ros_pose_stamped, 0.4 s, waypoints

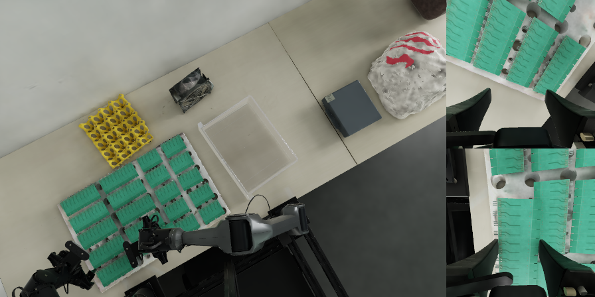R 162 155 92, -6 17 -98, 100 -3 -7, 59. L 208 401 122, -1 -2 -100, -89 -45 1, 82. Camera 194 -121 1111, 13 -8 -99, -48 -88 0
right_pose: {position: {x: 0.1615, y: 0.1546, z: 0.0922}, orientation: {x: -0.716, y: -0.693, z: -0.035, w: 0.082}}
right_gripper: {position: 0.0595}
left_pose: {position: {x: 0.2084, y: 0.4011, z: 0.1225}, orientation: {x: 0.851, y: -0.526, z: 0.002, w: 0.008}}
left_gripper: {position: 0.0816}

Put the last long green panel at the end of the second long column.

right_pose: {position: {x: 0.1374, y: 0.1861, z: 0.0581}, orientation: {x: -0.691, y: -0.716, z: -0.037, w: 0.092}}
right_gripper: {position: 0.0187}
left_pose: {position: {x: 0.2030, y: 0.4065, z: 0.1273}, orientation: {x: 0.830, y: -0.557, z: -0.004, w: 0.007}}
